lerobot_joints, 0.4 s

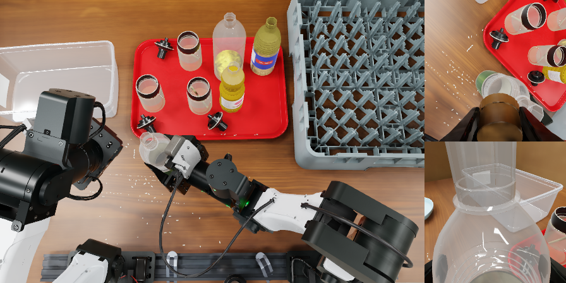R joints 57 97 31 58 0 -1, 235 129 156, 51 84 -16, 85 -52 0, 70. L joints -15 61 79 -81 -5 -63, 211 203 282, 45 -6 -89, 65 -66 38, 31. Camera 18 5 889, 31 1 -95, -1 -100 -2
{"right_j1.pos": 57.1, "right_j2.pos": 97.0, "right_j3.pos": 30.6, "right_j4.pos": 57.7, "right_j5.pos": -0.4, "right_j6.pos": -1.3, "right_grip.pos": 75, "left_j1.pos": -14.7, "left_j2.pos": 61.0, "left_j3.pos": 78.6, "left_j4.pos": -80.6, "left_j5.pos": -5.0, "left_j6.pos": -63.0, "left_grip.pos": 33}

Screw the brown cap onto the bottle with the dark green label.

{"right_j1.pos": 57.8, "right_j2.pos": 103.3, "right_j3.pos": 29.8, "right_j4.pos": 66.7, "right_j5.pos": 0.4, "right_j6.pos": -1.4, "right_grip.pos": 31, "left_j1.pos": -26.1, "left_j2.pos": 82.6, "left_j3.pos": 96.2, "left_j4.pos": -92.0, "left_j5.pos": -0.4, "left_j6.pos": -112.6, "left_grip.pos": 0}
